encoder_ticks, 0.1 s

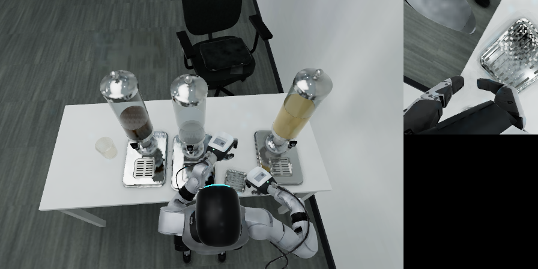R joints 32 -60 -10 -13 -49 -36 7, 190 -190 43, -13 9 -99, 85 53 -6, 19, tips 11 114 167, 7 154 174, -1 112 104, -22 117 102, -41 127 102. L joints -22 3 -33 -23 74 16 -45, 325 -104 181, 1 -59 -81, 86 -41 31, 25, tips 13 112 162, 20 159 175, 17 112 102, 38 117 97, 57 126 94. Camera -125 38 1145, 48 0 -87, -1 -100 0
2412,1365,1930,1896,1489,1638,2130,19,11,114,167,7,154,174,-1,112,104,-22,117,102,-41,127,102,1800,2082,1671,1789,2894,2227,1537,25,13,112,162,20,159,175,17,112,102,38,117,97,57,126,94

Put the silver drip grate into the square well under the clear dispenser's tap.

2406,1375,1933,1920,1465,1627,2089,16,11,114,167,7,154,174,-1,112,104,-22,117,102,-41,127,102,1848,2111,1669,1769,2846,2189,1584,17,13,113,162,20,157,175,17,112,102,38,117,97,57,126,94
